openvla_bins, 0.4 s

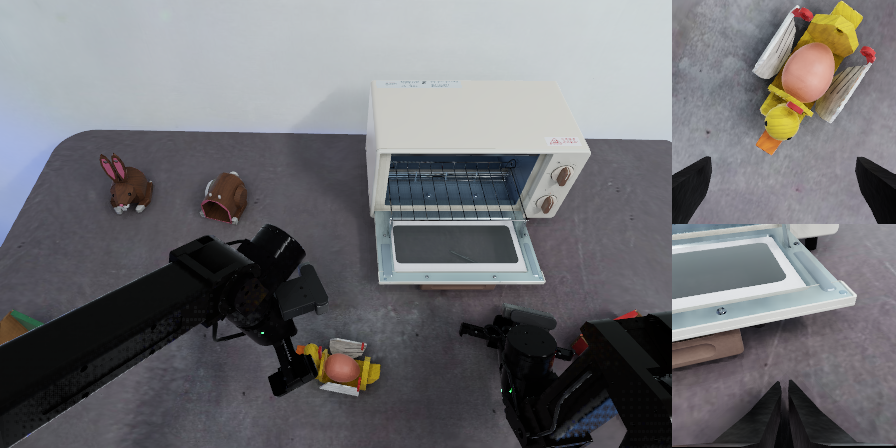R 301 152 803, 23 -46 85, 96 23 -13, 5. L -62 179 674, 29 55 78, 37 68 -63, 87. Camera 739, 1 -62 -79

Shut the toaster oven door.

131 109 143 129 128 127 14 155 130 131 136 171 166 254
